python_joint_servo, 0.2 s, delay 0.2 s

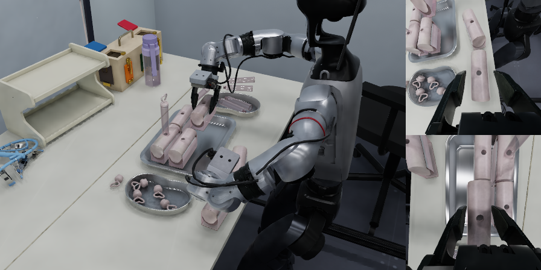R joints -86 -40 71 26 31 30 66, 333 -35 92, -3 50 -87, 100 4 -1, 46. L joints 9 94 -20 21 -49 -52 -75, 162 258 86, 7 -72 -69, -98 7 -18, 52. Camera -73 907 735, 32 -75 -58, -92 -40 0
right.servo_j([-1.497, -0.702, 1.236, 0.448, 0.533, 0.530, 1.160])
right.gripper.move(0.046)
left.servo_j([0.160, 1.634, -0.352, 0.371, -0.857, -0.911, -1.306])
left.gripper.move(0.052)

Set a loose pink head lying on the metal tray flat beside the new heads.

right.servo_j([-1.489, -0.687, 1.239, 0.467, 0.529, 0.526, 1.148])
right.gripper.move(0.032)
left.servo_j([0.149, 1.613, -0.362, 0.362, -0.815, -0.897, -1.271])
left.gripper.move(0.062)
